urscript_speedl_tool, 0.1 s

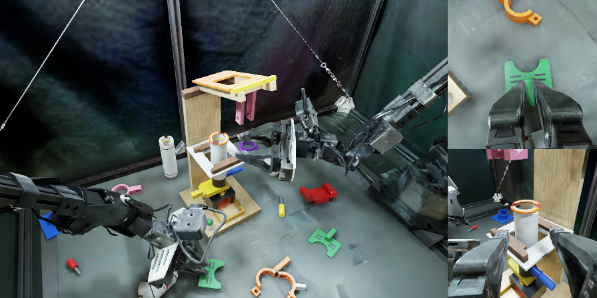R 41 429 482, -99 -1 13, 13 1 99, 46. L -36 601 301, 69 72 -13, -15 -4 -99, 8. Camera 633, 1 67 74, 100 -1 0

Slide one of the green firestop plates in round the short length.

speedl(in_tool([0.000, 0.000, 0.000, 0.00, 0.00, 0.00]), a=5) # right
rq_move(81) # right
speedl(in_tool([0.053, -0.147, -0.156, 0.54, -0.11, -0.54]), a=5) # left
rq_move(255) # left
